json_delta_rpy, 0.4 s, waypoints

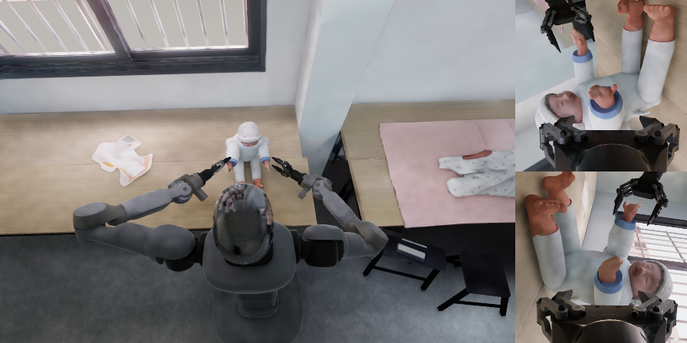R 522 -101 138, 56 83 3, -11 3 99, 101. L 498 127 196, 70 -62 -35, 5 54 -84, 101. Camera -182 -37 1406, 46 1 -89, -2 -100 -2

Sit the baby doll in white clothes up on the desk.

{"right": {"position": {"x": -13.1, "y": -18.0, "z": -2.3}, "rotation": {"roll": 0.1, "pitch": 0.2, "yaw": 0.0}, "grip": 1.00}, "left": {"position": {"x": -17.7, "y": 9.9, "z": 7.6}, "rotation": {"roll": -0.1, "pitch": 0.1, "yaw": -0.4}, "grip": 1.00}}
